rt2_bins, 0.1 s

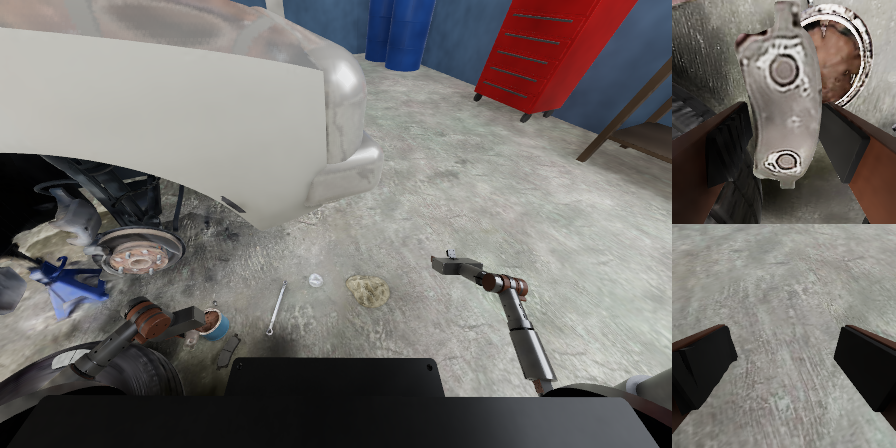R 657 -451 187, 72 2 -69, 1 -100 -2, 72. L 386 511 139, 10 5 -99, 37 -93 -1, 48. Base. Head 0 48. Camera 153 0 969, 67 0 -74, 0 -100 1

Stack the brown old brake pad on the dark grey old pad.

0 128 128 128 128 128 128 0 121 108 125 128 129 104 243 128 128 128 128 128
